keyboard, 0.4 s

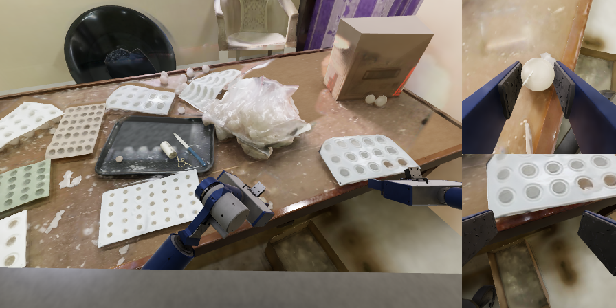R 463 549 355, -1 75 66, 100 0 1, 86. L 91 616 329, 44 82 35, 63 -1 -78, 34. Base. Camera 657, 0 76 65, 100 0 0

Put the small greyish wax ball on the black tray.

L> a63 r38 w47 i1 q1 x11
